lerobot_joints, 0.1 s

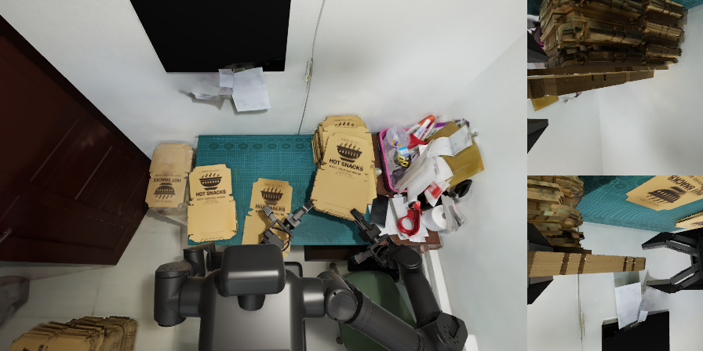R joints 68 -57 -37 -102 48 -37 -44, 287 -403 199, 82 57 0, 1 -1 100, 21. L joints -20 12 -83 -104 101 -37 0, 324 -222 200, 67 -74 11, -9 6 99, 58. Camera 65 -36 1237, 36 1 -93, 0 -100 -1
{"right_j1.pos": 68.4, "right_j2.pos": -56.9, "right_j3.pos": -37.3, "right_j4.pos": -102.2, "right_j5.pos": 48.4, "right_j6.pos": -36.7, "right_j7.pos": -43.5, "right_grip.pos": 20, "left_j1.pos": -19.8, "left_j2.pos": 12.4, "left_j3.pos": -83.4, "left_j4.pos": -103.9, "left_j5.pos": 101.1, "left_j6.pos": -37.1, "left_j7.pos": 0.4, "left_grip.pos": 54}

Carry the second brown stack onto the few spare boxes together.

{"right_j1.pos": 67.4, "right_j2.pos": -62.6, "right_j3.pos": -37.6, "right_j4.pos": -93.0, "right_j5.pos": 50.9, "right_j6.pos": -42.6, "right_j7.pos": -50.4, "right_grip.pos": 0, "left_j1.pos": -17.7, "left_j2.pos": 17.9, "left_j3.pos": -83.5, "left_j4.pos": -108.2, "left_j5.pos": 101.0, "left_j6.pos": -37.6, "left_j7.pos": -1.3, "left_grip.pos": 54}
